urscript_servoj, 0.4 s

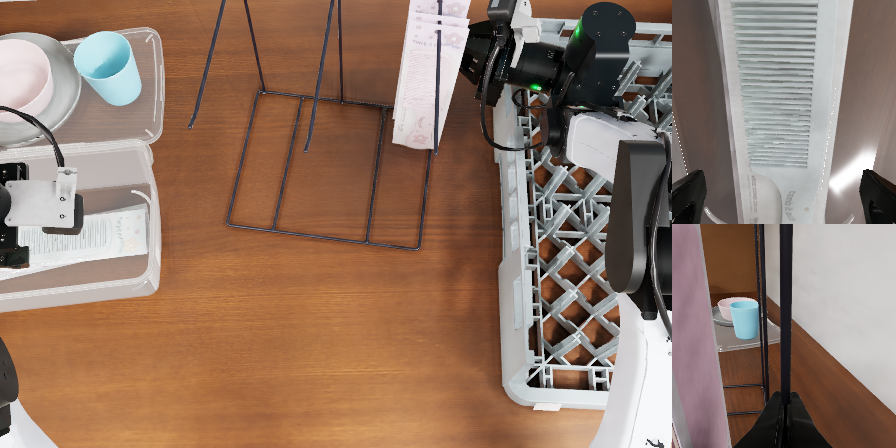R joints -4 136 85 50 -73 -3, 543 -125 172, 35 94 0, 93 -35 3, 4. L joints 22 115 87 -60 0 106, 359 389 76, 3 0 -100, -100 -9 -3, 75. Camera 32 25 892, 36 -2 -93, -5 -100 0
servoj([-0.0688, 2.3679, 1.4792, 0.8685, -1.2781, -0.0541]) # right
rq_move(244) # right
servoj([0.3785, 2.0042, 1.5140, -1.0385, -0.0049, 1.8500]) # left
rq_move(52) # left

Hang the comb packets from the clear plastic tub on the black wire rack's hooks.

rq_move(255) # right
servoj([0.3804, 2.0347, 1.5145, -1.0329, -0.0153, 1.8613]) # left
